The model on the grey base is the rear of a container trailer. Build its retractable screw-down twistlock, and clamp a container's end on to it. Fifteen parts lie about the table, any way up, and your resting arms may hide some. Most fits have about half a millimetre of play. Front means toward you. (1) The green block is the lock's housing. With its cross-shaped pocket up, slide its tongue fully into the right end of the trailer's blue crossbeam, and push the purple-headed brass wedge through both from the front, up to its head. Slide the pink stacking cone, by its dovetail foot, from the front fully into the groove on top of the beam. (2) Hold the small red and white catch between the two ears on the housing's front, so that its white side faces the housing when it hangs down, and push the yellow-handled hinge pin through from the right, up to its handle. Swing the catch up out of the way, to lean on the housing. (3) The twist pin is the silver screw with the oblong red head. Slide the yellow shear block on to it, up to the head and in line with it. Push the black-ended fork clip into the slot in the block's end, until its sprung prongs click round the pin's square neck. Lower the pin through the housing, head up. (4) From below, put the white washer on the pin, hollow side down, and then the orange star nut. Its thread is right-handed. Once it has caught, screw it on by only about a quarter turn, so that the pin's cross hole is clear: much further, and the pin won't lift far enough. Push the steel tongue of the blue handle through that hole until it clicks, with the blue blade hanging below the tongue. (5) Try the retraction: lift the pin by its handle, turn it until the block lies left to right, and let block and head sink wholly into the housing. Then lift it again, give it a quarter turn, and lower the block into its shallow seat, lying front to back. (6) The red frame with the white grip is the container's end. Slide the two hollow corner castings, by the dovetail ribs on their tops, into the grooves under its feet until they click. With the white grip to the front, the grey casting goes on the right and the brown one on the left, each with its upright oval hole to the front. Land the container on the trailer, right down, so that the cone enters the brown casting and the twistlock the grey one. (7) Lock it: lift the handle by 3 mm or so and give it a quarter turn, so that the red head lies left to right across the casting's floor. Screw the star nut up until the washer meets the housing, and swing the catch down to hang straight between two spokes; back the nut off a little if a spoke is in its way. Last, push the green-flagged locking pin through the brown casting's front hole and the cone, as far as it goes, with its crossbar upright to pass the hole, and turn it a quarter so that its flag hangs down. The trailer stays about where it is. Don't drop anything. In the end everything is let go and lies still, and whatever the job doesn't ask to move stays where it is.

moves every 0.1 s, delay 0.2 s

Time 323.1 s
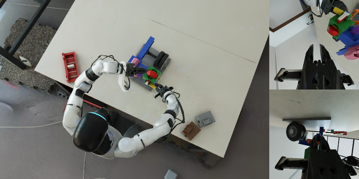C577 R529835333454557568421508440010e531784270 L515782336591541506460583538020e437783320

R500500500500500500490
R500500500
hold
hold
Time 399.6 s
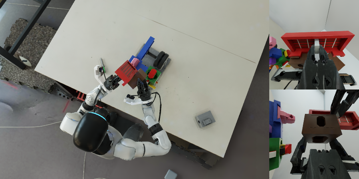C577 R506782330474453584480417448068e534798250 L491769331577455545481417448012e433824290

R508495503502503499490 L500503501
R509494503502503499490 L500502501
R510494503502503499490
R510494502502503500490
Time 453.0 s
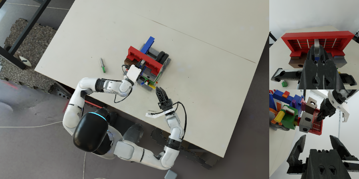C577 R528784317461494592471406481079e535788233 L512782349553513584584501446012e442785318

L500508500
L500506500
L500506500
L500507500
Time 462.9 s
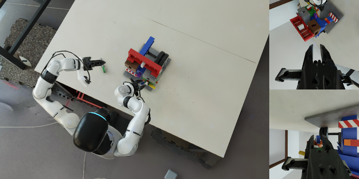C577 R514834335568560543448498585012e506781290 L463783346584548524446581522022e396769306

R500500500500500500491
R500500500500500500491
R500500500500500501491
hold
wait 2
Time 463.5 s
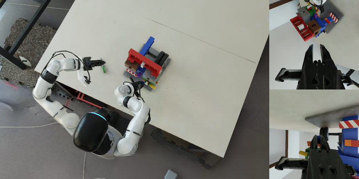C577 R514834335568560542449498586010e506781290 L463783346584548524446581522022e396769306

hold
L506512502502503503500
L512524504504505505500
L514535506507507507500
L514538507509507508500
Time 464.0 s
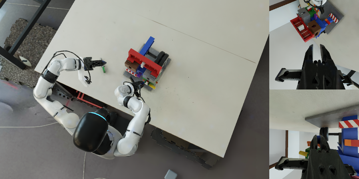C577 R514834335568560542449498586010e506781290 L465785346584549522447581524022e397769307

L515538508510508508500
L508524507507505506500
L508524507508505505500
L512529506509507505500
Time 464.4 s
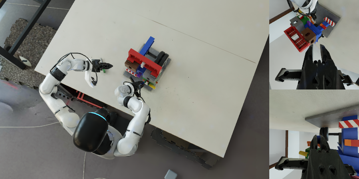C577 R514834335568561542449498586010e506781290 L471797347583554517444575536022e402773312

L518536505510509506500
L510523506508505505500
L511519506508505503500
L514519505509506502500
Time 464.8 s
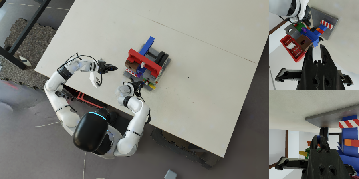C577 R514834335568561542449498586010e506781290 L477809348581557513445568548022e407778316

L517521504509507502500
L513517505508505502500
L509512505507503501500
L508508504506502501500
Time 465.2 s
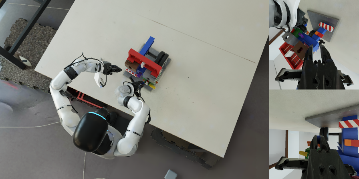C577 R514834335568561542449498586010e506781290 L482814348582556511448564556022e411780318

L508505504505502500500
L509504503505502500500
L507503503505502500500
L507502503504502500500
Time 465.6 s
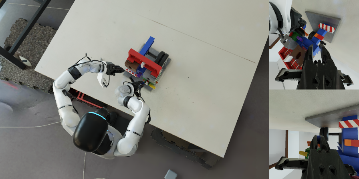C577 R514834335568561542449498586010e506781290 L486818349582556511450562560022e414782319

L507503503504502500500
L507502503504501500500
L504500503504501499500
L502499502503501500500
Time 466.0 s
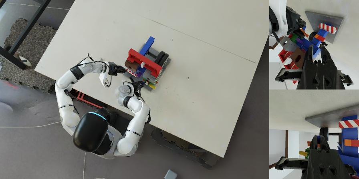C577 R514834335568561542449498586010e506781290 L489819349583554511452561563022e416783319

hold
hold
hold
hold
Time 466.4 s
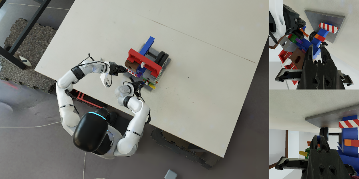C577 R514834335568561542449498586010e506781290 L489820349584554511452561564022e417784319

L500498501
hold
hold
hold
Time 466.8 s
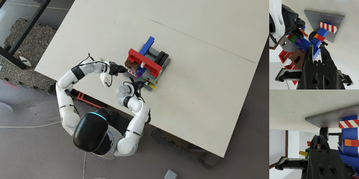C577 R514834335568561542449498586010e506781290 L489820350583554511452560565022e417784319

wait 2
R500498499497500503491
R499495498495500506491
R499494498496499505490
R498494499
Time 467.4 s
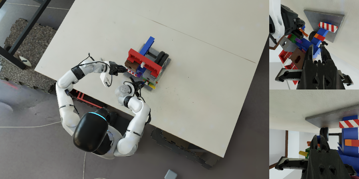C577 R514833334565564540448499586010e507780290 L489819350583554512452559565022e417783319

R500495501
R501496501
R501496502
R501496502
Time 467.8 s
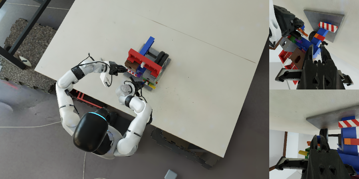C577 R513833334563566540447500585010e509778290 L489819350583554512452559565022e417783319

R501496502
R501496502
R501497501
R501497501
R500500500500500500490
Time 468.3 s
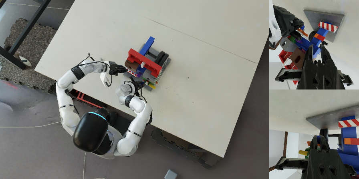C577 R513833334563567539448500585010e509778290 L489819350583554512452559565022e417783319

hold
hold
hold
R501498501
R502496502501500500490
R502497502
R501498501
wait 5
R502499500501495500490
R503500499500490500490
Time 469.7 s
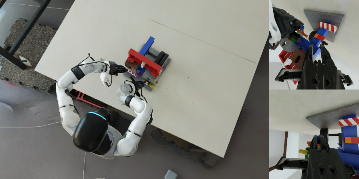C577 R514832334564567539448500585010e509777289 L489819350583554512452559565022e417783319

R504500497500486499490
R504501497500486499490
R504501497500486499490
R504500497500486499490
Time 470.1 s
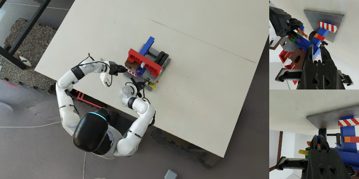C577 R515832333558567546439499579010e513776288 L489819350583554512452559565022e417783319

R500500500500500500490
R500500500500500500490
hold
hold
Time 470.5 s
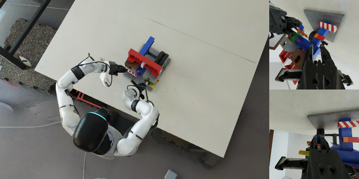C577 R515832333554567552431499572010e516774286 L489819350583554512452559565022e417783319

hold
hold
R502502499500493499490
R504502497499488499490
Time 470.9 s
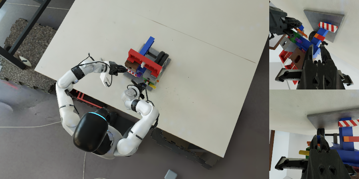C577 R515831333553567552431499572010e517774285 L489819350583554512452559565022e417783319

R505502496499484499490
R505502496499483499490
R505501496500482499490
R506501497500482499490
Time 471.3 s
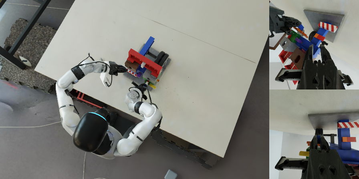C577 R517832332545567559421499562010e520772283 L489819350583554512452559565022e417783319

R506501497500483499490
R506501497500483499490
R506501498500483499490
R506501498500483499490
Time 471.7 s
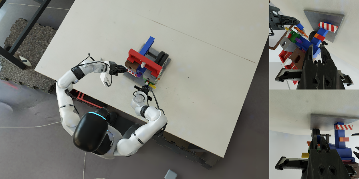C577 R519832331531567567410499543010e525770277 L489819350583554512452559565022e417783319

R506500499500483499490
R506501499499483499491
R507501499499483499490e510501483
R507501500500483499491e510503483
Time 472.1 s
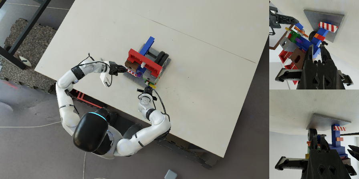C577 R521832330517567572403499523010e529767272 L489819350583554512452559565022e417783319

R506500501500482499491
R506500501500483498490
R506501501500483499490
R506501502500483499490
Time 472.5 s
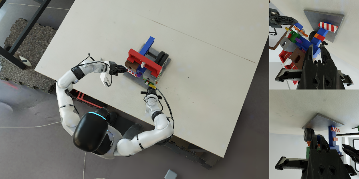C577 R523832330499567574400500499010e532768267 L489819350583554512452559565022e417783319

R506501502500483500491e504507494
R507501502500483500490e504509495
R506500503500483500491
R506499503500483499490
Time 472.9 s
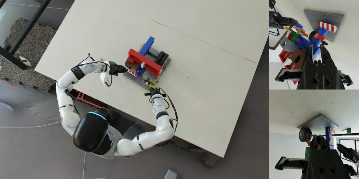C577 R525832330486567573402500481010e533768265 L489819350583554512452559565022e417783319

R506499504500483500490
R506500504500483500490
R506500505501483500490
R506499505501484500490
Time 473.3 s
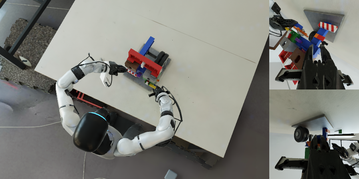C577 R527832330471567568408500460010e533771266 L489819350583554512452559565022e417783319

R503501504501492500490
R500502503500500501490
R498502503500503501490
R498502503
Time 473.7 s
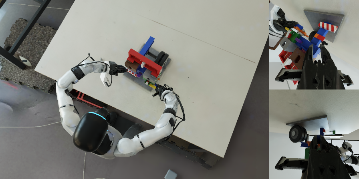C577 R529832331460567563416501446010e532775269 L489819350583554512452559565022e417783319

R498502502
R500500500500500500490
hold
hold
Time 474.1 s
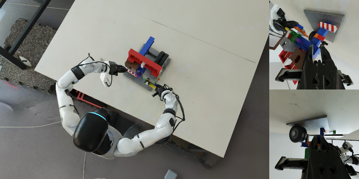C577 R528832331461567563415501447010e532775268 L489819350583554512452559565022e417783319

hold
R500500501500501501514
R500500501500501501511
R500500500500500500508
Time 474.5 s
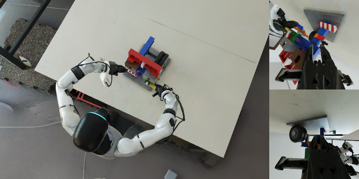C577 R529832331461567563415501447011e532775268 L489819350583554512452559565022e417783319

hold
R502496495
R505492491
R506489487
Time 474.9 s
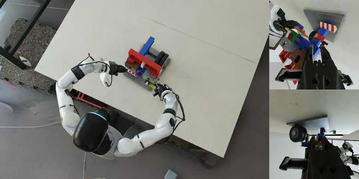C577 R529832331461567564415502447020e532774268 L489819350583554512452559565022e417783319

R505490486
R502495490
R499500494
R498503497
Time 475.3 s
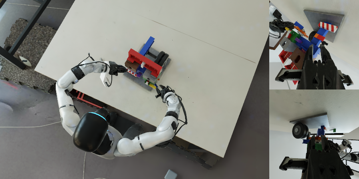C577 R532827328462566565415502448020e534771265 L489819350583554512452559565022e417783319

R499502498
R500502499
R500502499
R500502499
R500502499
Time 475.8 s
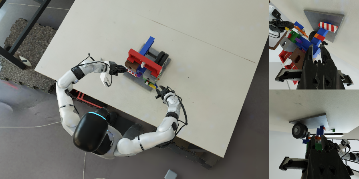C577 R531827328461566564415501447020e534771264 L489819350583554512452559565022e417783319

hold
R501498497
R503493495
R503494496
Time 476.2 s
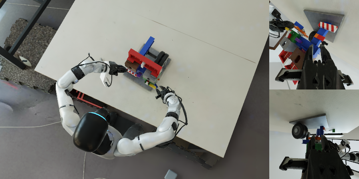C577 R532828327461567564415501447020e534771264 L489819350583554512452559565022e417783319

R501497498
hold
hold
hold
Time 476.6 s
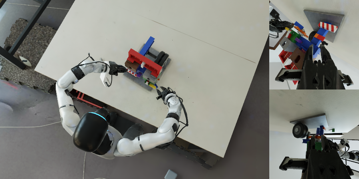C577 R532826326461567564415501447020e534770262 L489819350583554512452559565022e417783319

R498499497500504509480
R496499493500508517480
R492500491499513529492
R488499491499515536500
R485498494500516541500
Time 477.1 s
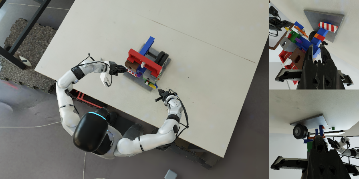C577 R531827323456561565413486453000e535772261 L489819350583554512452559565022e417783319

R483496498501517541500
R482495503501517542500
R480494506502516542500
R480494509502516542500
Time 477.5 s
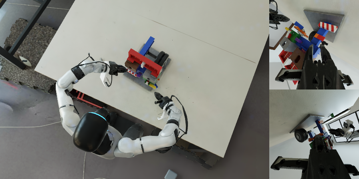C577 R526828320446542573420449469000e536777258 L489819350583554512452559565022e417783319

R480492510502515542500
R481492511502515542500
R482492512502515543500
R483493512502515543500
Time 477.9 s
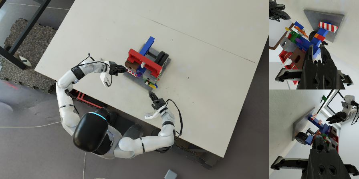C577 R519828323446514583449416481000e536785258 L489819350583554512452559565022e417783319

R485493512502515543500
R487493512502515542500e491529499
R488493512502515542500e489529499
R490492513502515542500
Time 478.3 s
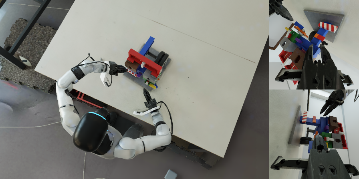C577 R512827326461489592493401485000e533794259 L489819350583554512452559565022e417783319

R491492513502515543500
R494495511501515543500
R495496510500515543500
R497497509500515543500
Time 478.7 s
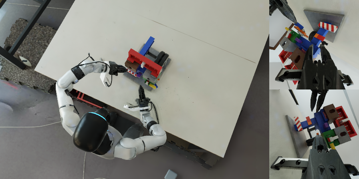C577 R507826331487475596538410481000e528803260 L489819350583554512452559565022e417783319

R497498508500515543500
R500498507501515543500
R503497506501515543500
R506497505502515543500
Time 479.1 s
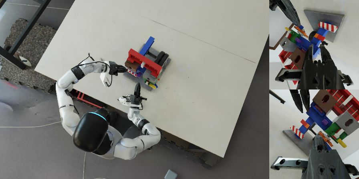C577 R505826334518476595573438471000e522811262 L489819350583554512452559565022e417783319

R506496504503515543500e480515499
R506496504503513538500e481514499
R507495504504512534500
R504495503503507521500
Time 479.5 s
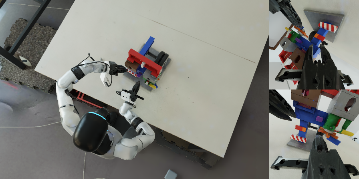C577 R507826336545490589586479454000e515815263 L489819350583554512452559565022e417783319

R500497500502503511500
R498498498501500504500
R496498499501499503500
R495499499501499503500
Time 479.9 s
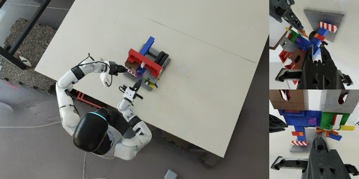C577 R509825337554499584584499446000e512817263 L489819350583554512452559565022e417783319

R496499499501499503500
R497499499
R497499500
hold
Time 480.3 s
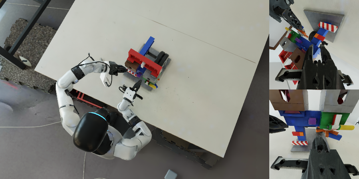C577 R509824337554500584584500446000e512817263 L489819350583554512452559565022e417783319

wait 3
R499500499
hold
R503499502
R508499504
R511500506
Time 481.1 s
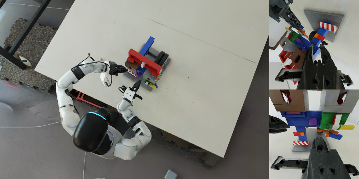C577 R508824337554500584584502446000e512817263 L489819350583554512452559565022e417783319

R513499507
R512499503
R512498498
R510498494
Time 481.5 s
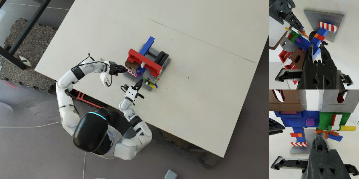C577 R512825338554501584584501446000e513817262 L489819350583554512452559565022e417783319

R506499492
R506499491
R508499490
R509499491501491499500
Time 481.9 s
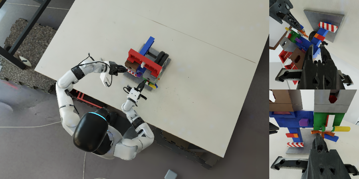C577 R515825336554500584584501446000e516816260 L489819350583554512452559565022e417783319

R509498492501483499500
R506498494501481500500
R501498497501483501500
R502499499501485501500
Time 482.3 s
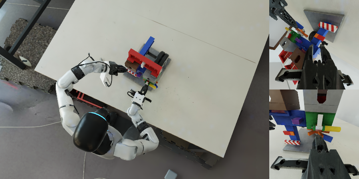C577 R519825333541499591591500459000e522814253 L489819350583554512452559565022e417783319

R504499498500486500500
R506500498500487500500
R507500499500488500500
R508500499500488500500
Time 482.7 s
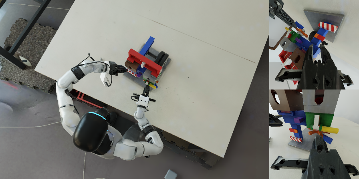C577 R519824332525499597597500475000e526810249 L489819350583554512452559565022e417783319

R510500499500488500500
R513500499500492500500
R515499499500496500500
R511499494500500500500
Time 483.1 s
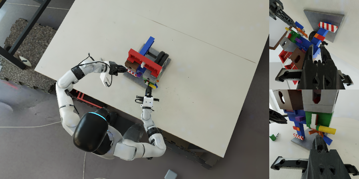C577 R521825332508499600600501492000e529807247 L489819350583554512452559565022e417783319

R506499489500503500500
R500498486501504500500
R498497486501504499500e499502487
R493497495501507498500
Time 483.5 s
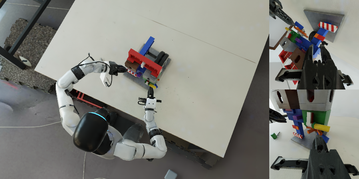C577 R522825329509500600600503491000e529807245 L489819350583554512452559565022e417783319

R491496505501512498500
R488496510501514498500
R489498510500515498500
R488499509499515498500
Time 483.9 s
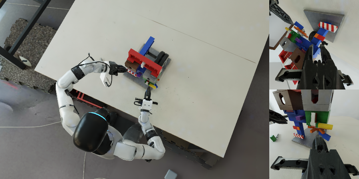C577 R519825328518499598598504482000e527810245 L489819350583554512452559565022e417783319

R488499509499515498500
R488499509499515497500
R489499509499515497500
R490500509498515497500
